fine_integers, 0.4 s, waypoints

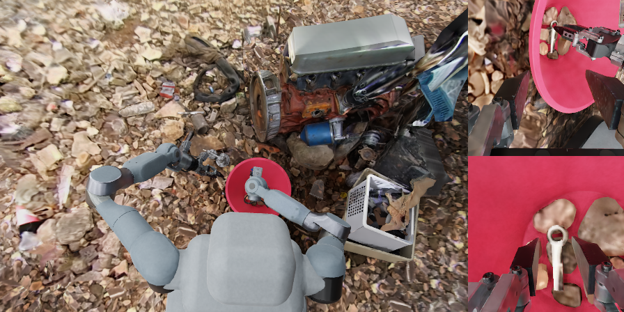R 418 -69 54, 25 -3 -97, -13 -99 0, 32. L 425 110 190, -10 -71 -69, -14 -68 72, 52. Camera 1 34 1577, 36 0 -93, 4 -100 1
41759,-6916,5401,30951,-1970,4030,3205,42508,11007,19047,23266,-2143,-507,5168

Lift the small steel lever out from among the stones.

41713,-7093,3236,30910,-1964,3970,3144,42508,11007,19047,23263,-2139,-505,5090
